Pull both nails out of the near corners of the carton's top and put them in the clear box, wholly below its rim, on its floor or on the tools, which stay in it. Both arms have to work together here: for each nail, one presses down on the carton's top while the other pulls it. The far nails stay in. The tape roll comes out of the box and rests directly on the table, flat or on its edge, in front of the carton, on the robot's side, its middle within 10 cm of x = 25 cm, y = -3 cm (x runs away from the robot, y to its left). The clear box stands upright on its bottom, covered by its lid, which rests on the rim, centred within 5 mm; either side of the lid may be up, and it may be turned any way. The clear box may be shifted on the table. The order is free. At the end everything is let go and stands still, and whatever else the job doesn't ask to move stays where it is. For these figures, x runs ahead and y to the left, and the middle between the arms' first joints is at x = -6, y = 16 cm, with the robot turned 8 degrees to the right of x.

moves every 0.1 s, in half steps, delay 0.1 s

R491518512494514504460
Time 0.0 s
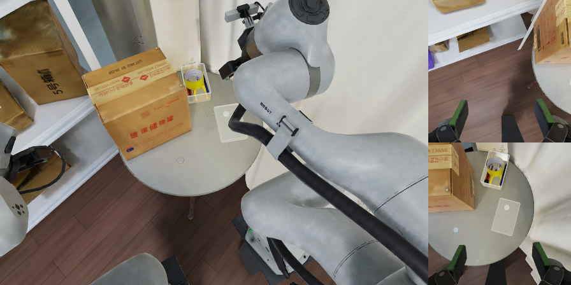C562 R516648385477588542588500548091e574604248 L391647313475587542586500551090e480606191

R481536525490530509460
R473552536485542511460
R468562543482550512460
R469564550482554512463
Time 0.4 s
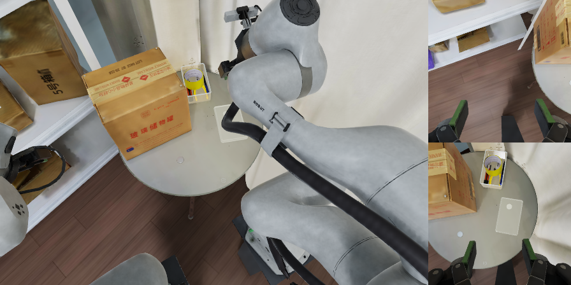C562 R513654388479589540594507534057e571600251 L391647313475587542586500551090e480606191

R470564553482556512473
R472562553484556513483
R470558553485556511494
R470554553485556511500
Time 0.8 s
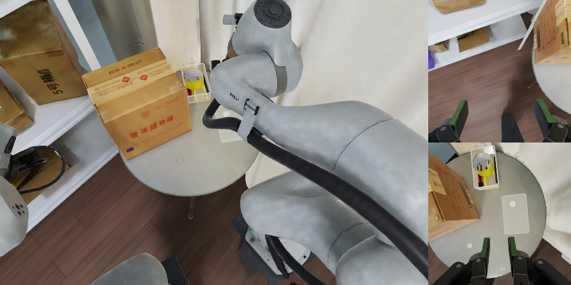C562 R508664394484591537599514508030e562591259 L391647313475587542586500551090e480606191

R468552554485556511500
R467550556487556512500
R466552558487556512500
R464552557487556512500
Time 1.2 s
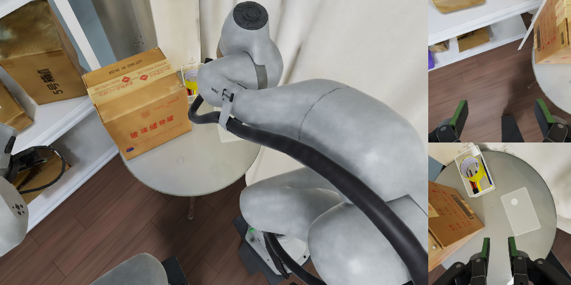C562 R504673399489593535596519480030e553584269 L391647313475587542586500551090e480606191

R464554557487556512500
R462554558487558512500
R462554558488558513500
R461554560489558511500
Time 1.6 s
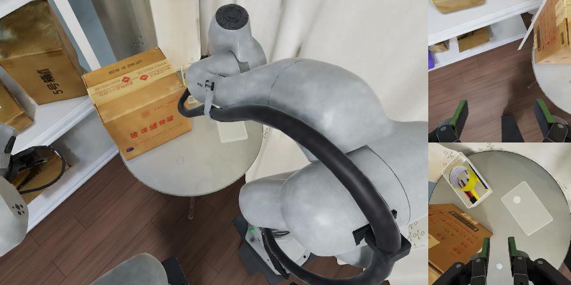C562 R501681404493594532588521457030e545580280 L391647313475587542586500551090e480606191

R461554560489558511500
R463554561492556510500
R463556561493556508500
R465560561493556506500
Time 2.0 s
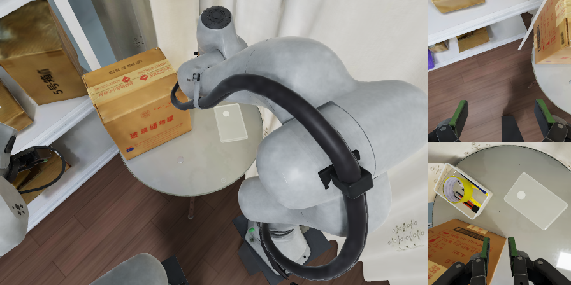C562 R496689410496596529572522434030e539578293 L391647313475587542586500551090e480606191

R465562561493558506500
R464570563495558507500
R463578567495558507500
R464600569495556507500
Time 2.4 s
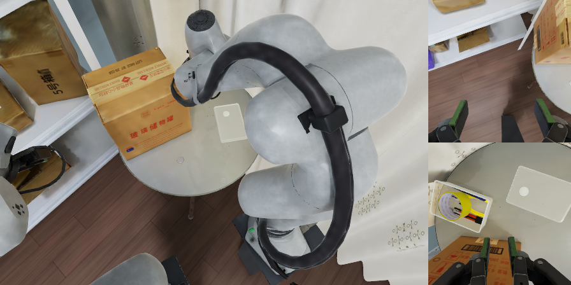C562 R491700417503597526547521414030e536579311 L391647313475587542586500551090e480606191

R462618573496554509500
R471624568496542509500
R477624562497530507500
R487600553498518506500
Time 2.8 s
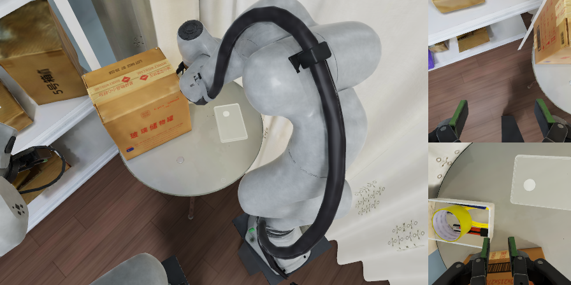C562 R488717424506597523527520406030e537584331 L391647313475587542586500551090e480606191

R489574543501512503500
R489540532502508501500
R490514524504506501500
R492496520
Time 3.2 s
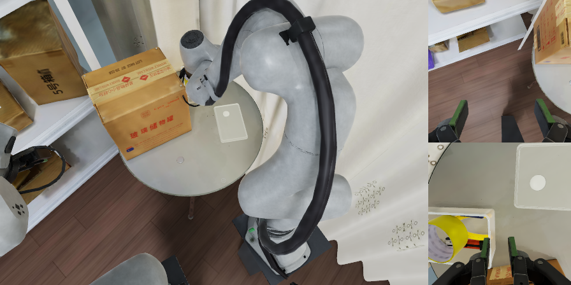C562 R487727427506598520523519404030e537589342 L391647313475587542586500551090e480606191

R497490518
R500490515
R501492513
R501494509
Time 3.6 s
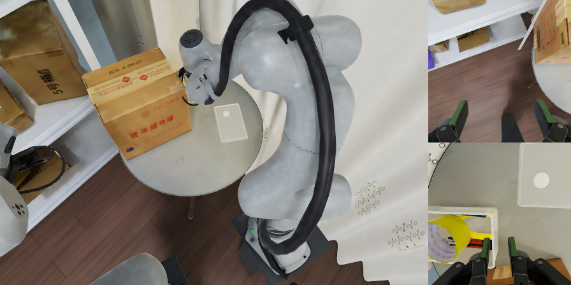C562 R487727428505598521522520404030e537590343 L391647313475587542586500551090e480606191

R500496504
hold
hold
hold
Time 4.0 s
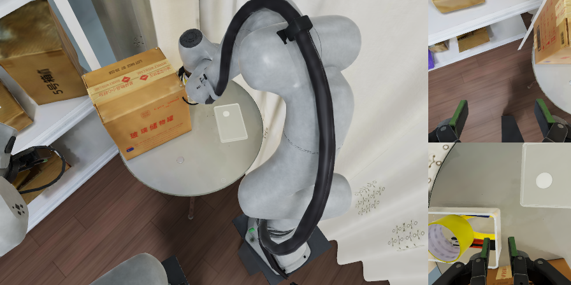C562 R486727429506597522521521404030e536590343 L391647313475587542586500551090e480606191

hold
R502518505
R504532510
R504544512
R500542511
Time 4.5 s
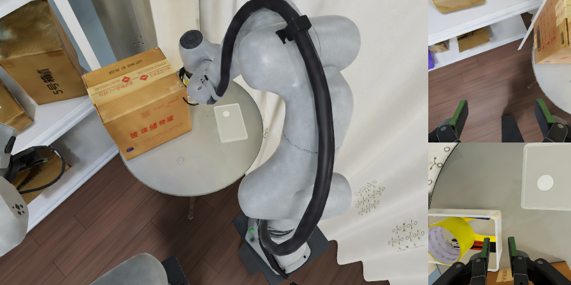C562 R488728430506597523522521405030e536591344 L391647313475587542586500551090e480606191

R496542511
R493536512
R493532512
R496530511
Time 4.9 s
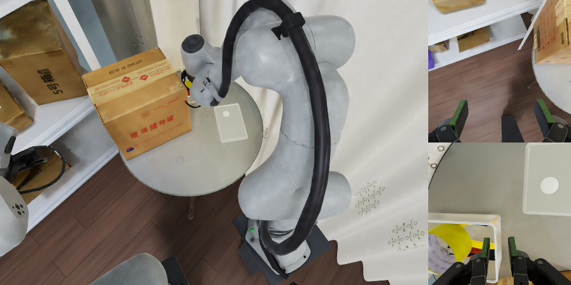C562 R488733431506597523521521405030e535593348 L391647313475587542586500551090e480606191

R496528511
R496528509
R496528509
R494524509
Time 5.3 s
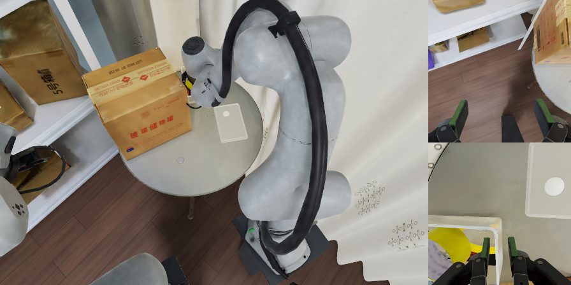C562 R488736432506597523521521405030e535595350 L391647313475587542586500551090e480606191

R495518507
R494514504
R494510504
R495508502
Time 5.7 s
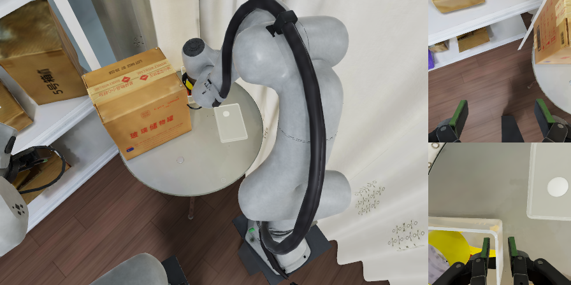C562 R488737432506597523521521405030e535596351 L391647313475587542586500551090e480606191

R497508503
R497508503
R497506501
hold
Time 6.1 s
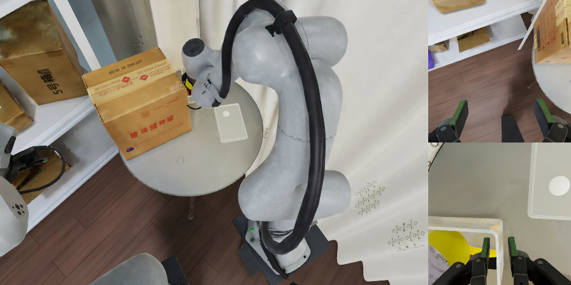C562 R488738433506597522521521405030e535596352 L391647313475587542586500551090e480606191

hold
hold
hold
hold
R501498498501500498470
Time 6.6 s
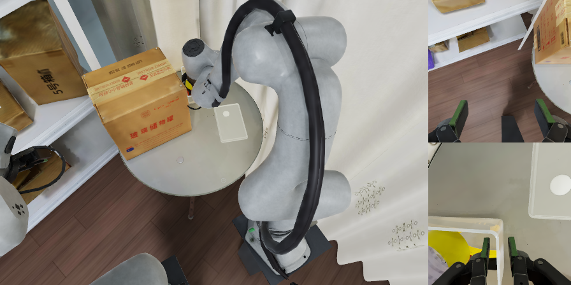C562 R487739433506597522521521405030e534597352 L391647313475587542586500551090e480606191

R501498498501500498470
R503498499501500498472
R503496499500500500483
R504496500500500500493
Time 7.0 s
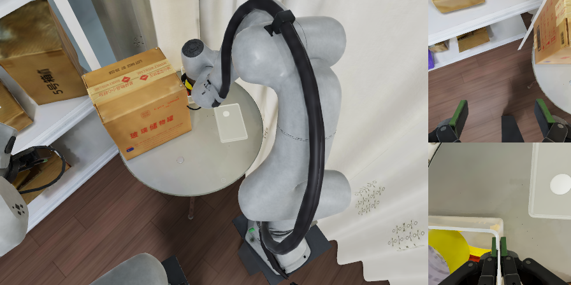C562 R487739432506597522522521405004e534597352 L391647313475587542586500551090e480606191

R504494501
R507468494498502499500
R509440488496504499500
R522416466492508499496
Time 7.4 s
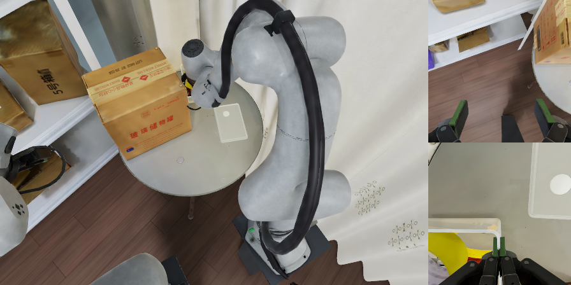C562 R487738432506597522520520404004e535595351 L391647313475587542586500551090e480606191

R535394445490510498497
R559396412491510496497
R581408384493510495497
R584424355493512495497
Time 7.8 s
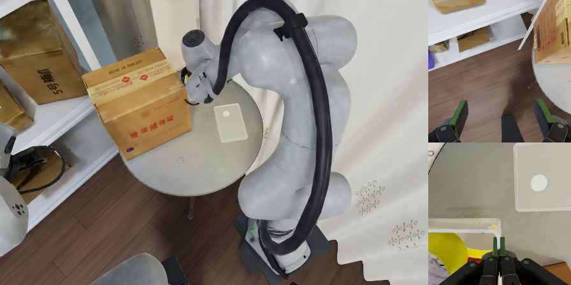C562 R491728426507598517513516402004e536589341 L391647313475587542586500551090e480606191

R577436335493514495497
R557442325495516496497
R538442324497518497497
R522442326500522496497
